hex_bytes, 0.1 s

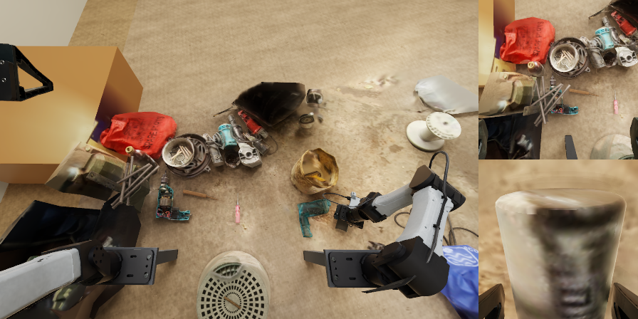R 490 1029 105, 0 100 -1, 92 0 -38, 76. L -348 249 224, 0 87 49, 100 2 -3, 98. Camera 1059, 0 93 37, 100 0 0

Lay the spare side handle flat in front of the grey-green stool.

800800800800800800451800800800800800800000
